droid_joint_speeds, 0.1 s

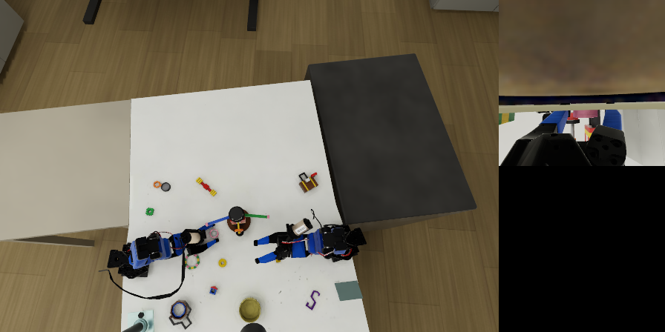R joints 14 14 76 -90 63, 1 -61 109, 3 100 2, 86 -2 -50, 46. L joints -20 28 69 -68 91, 58 79 8, 19 -85 -49, 98 20 2, 43. Camera -25 -43 894, 33 -1 -94, -8 -100 -1

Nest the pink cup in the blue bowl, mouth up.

[0.00, 0.00, 0.00, 0.00, 0.00, 0.58, 0.00, 0.00, 0.00, 0.00, 0.00, 0.69]
